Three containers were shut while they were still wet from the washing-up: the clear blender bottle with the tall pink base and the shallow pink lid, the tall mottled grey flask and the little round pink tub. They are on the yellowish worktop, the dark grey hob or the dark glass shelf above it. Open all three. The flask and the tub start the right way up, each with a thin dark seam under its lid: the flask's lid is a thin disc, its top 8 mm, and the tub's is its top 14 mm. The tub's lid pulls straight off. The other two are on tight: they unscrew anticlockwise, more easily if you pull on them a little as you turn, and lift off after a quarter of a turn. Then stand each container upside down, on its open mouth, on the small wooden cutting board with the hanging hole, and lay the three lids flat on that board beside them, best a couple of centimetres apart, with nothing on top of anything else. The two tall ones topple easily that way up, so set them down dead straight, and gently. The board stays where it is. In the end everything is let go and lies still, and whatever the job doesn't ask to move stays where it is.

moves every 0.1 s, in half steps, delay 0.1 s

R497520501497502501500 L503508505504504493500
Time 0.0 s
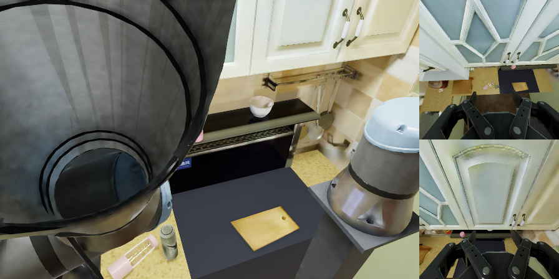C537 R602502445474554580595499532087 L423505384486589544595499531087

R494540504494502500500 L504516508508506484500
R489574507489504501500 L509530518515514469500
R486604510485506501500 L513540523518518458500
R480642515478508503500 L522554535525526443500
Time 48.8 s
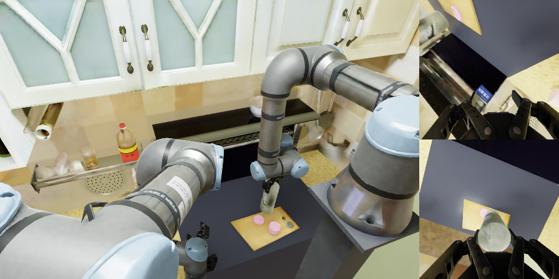C537 R578738465499600502579499562072 L479753420493534594434569470087

R573576503494518498490 L285540424454398423500
R545556498496510499490 L290540421454396423500
R524538498498506499490 L295538419455396426500
R514522496 L300536418455394426500
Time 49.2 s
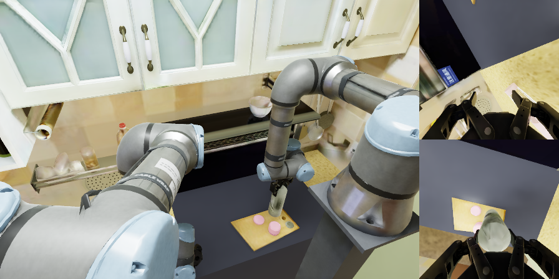C537 R588746466500600500584500555072 L453758412472557577478574437087

R507512498 L304534417457394427500
R505506497 L318530420460398430500
R503504497 L329526424463402435500
L357520435469416443500
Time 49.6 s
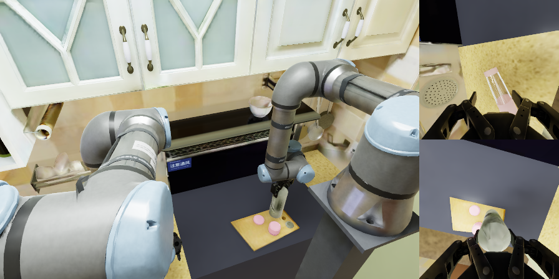C537 R589748466500600500584500554072 L429762403465579550530560426087

L382516443474428453500
L419510460482450466500
L450506473488468479500
L473502485493482489500
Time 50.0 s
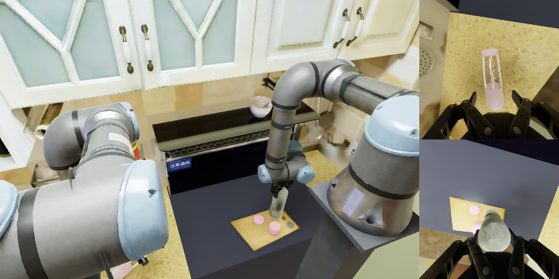C537 R590749466500600500584500554072 L413764396470591529564542435087

L488500492496492494500
L495500496
hold
hold
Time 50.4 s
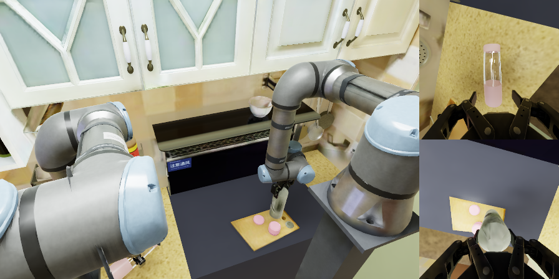C537 R590749465500600500584500554072 L411764395471592527567539437087

hold
hold
hold
R499502502
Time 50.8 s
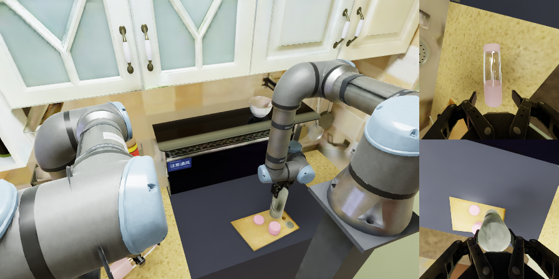C537 R590749465500600500584500554072 L411764395471592526567539437087

hold
R499504502
R500506500
R501508498
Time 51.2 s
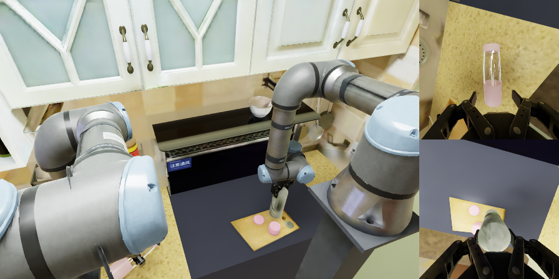C537 R590749466500600500584500554072 L411764395471592526567539437087

R501508498
R499508497
R499508497
R499508497
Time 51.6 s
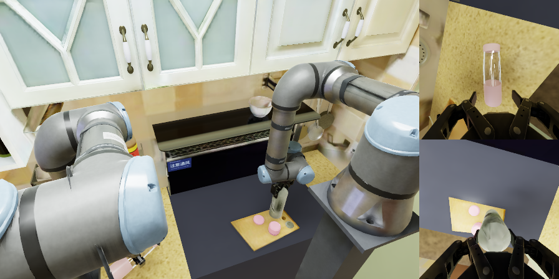C537 R590750466500600500584500554072 L411764395471592526567539437087

R501508498
R501508498
R501508498
R501508498
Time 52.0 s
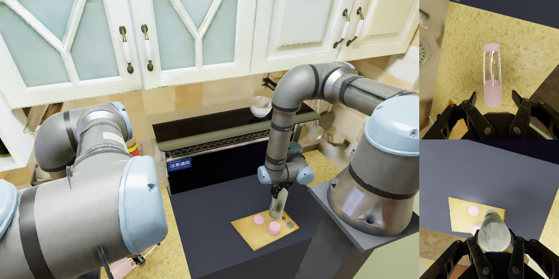C537 R590750466500600500584500554072 L411764395471592526567539437087

R499508497
R499508497
R500500500
R500500500
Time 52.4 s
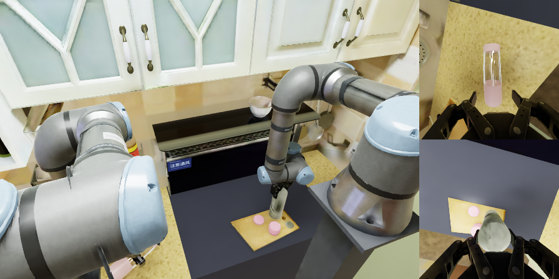C537 R589751467500600501584500554072 L411764395471592526567539437087

R501498498
R501496498
R501494498
R500492500
R499492502
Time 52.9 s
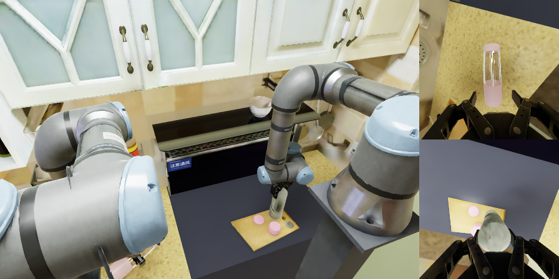C537 R590751466500600500584500554072 L411764395471592526567539437087

R499494502
R499496502
hold
hold
R499498502502500501516 L495516503
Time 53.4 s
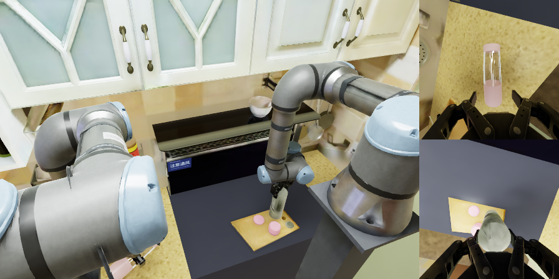C537 R590750466500600500584500554072 L411764395471592526567539437087

R499500502502500501516 L492530506
R499500502502500501516 L485558514
R499500502500500500516 L479580518503500499500
R500486500500500500515 L473604525
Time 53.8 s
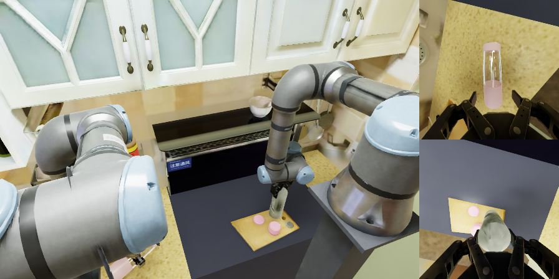C537 R589750467500600501584500554080 L410768396471592526567539437087

R501470498 L466620531
R501452498 L467616529
R500440500 L470608528
R500416500 L473588523
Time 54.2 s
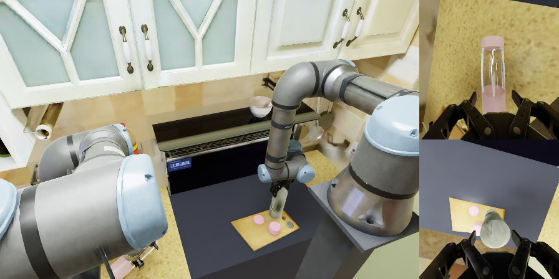C537 R589746467500600501584500554087 L406782400472592527567539437087

R500398500 L479572518
R500388500 L486548510
R500386500 L492530506
R500412500 L495518503500500500460
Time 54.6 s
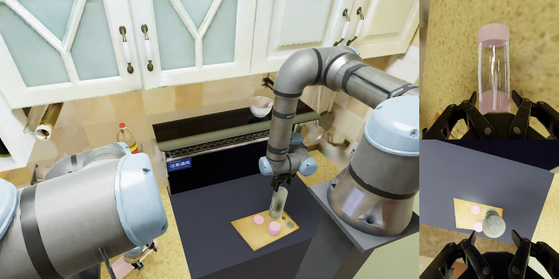C537 R589736467500600501584500554087 L404790402472592527567539437087

R500440500 L498510499500500500460
R500466500 L498506499500500500460
R500482500 L501504498
R499492502 L501504498500500500460
